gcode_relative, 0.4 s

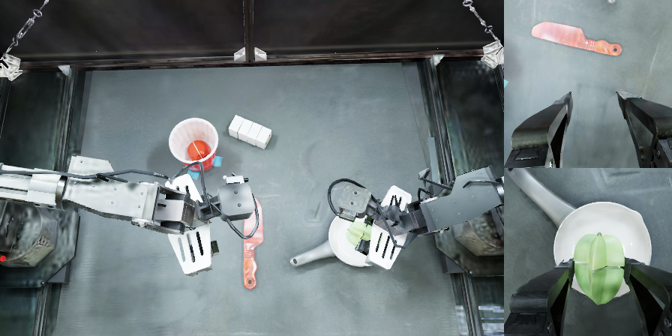R -23 -217 65, 5 31 -95, 90 -42 -9, 45. L -40 77 185, 0 -29 -96, -97 -25 7, 47. Camera -197 -3 948, 35 0 -94, -2 -100 -1

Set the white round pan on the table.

T1 G91 G1 X1.2 Y1.4 Z-33.1 A0.0 B0.0 C-0.3 S0.0
T2 G91 G1 X2.5 Y35.0 Z19.4 A0.0 B0.6 C-0.9 S48.4
